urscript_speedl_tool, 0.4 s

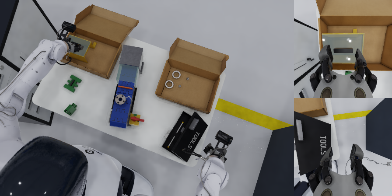R 331 1142 54, 33 83 45, 86 -6 -51, 56. L -389 1211 625, 20 82 54, 94 0 -35, 73. Camera 1321, 1 97 25, 100 -1 0

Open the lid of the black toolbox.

speedl(in_tool([0.012, -0.249, -0.040, -0.16, 0.09, -0.21]), a=5) # right
rq_move(100) # right
speedl(in_tool([-0.002, 0.026, -0.118, -0.16, 0.05, 0.13]), a=5) # left
rq_move(82) # left
